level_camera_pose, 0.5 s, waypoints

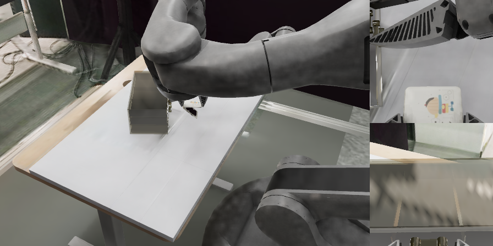R -30 724 1026, -85 53 -1, -1 0 100, 46. L 30 659 892, 4 96 28, 100 -3 -5, 53. Camera 811, 1 64 77, 100 -1 0
R492681506415553499499500600046 L508665473504596528600497495053

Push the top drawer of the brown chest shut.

R492681507415553499499500600048 L501659479501597525600499499048
